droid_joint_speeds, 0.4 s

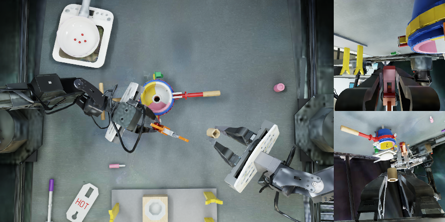R joints 24 -21 37 -54 53 -86, -11 -102 224, 39 67 -63, -78 61 15, 19. L joints 19 2 43 80 -37 -52, 10 36 113, -37 -78 -50, 91 -42 0, 17. Camera 0 7 849, 7 0 -100, 0 -100 0

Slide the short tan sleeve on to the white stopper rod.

[-0.10, 0.30, -0.13, -0.44, -0.30, -0.09, 0.91, 0.00, 0.00, 0.00, 0.00, 0.00, 0.00, 0.97]
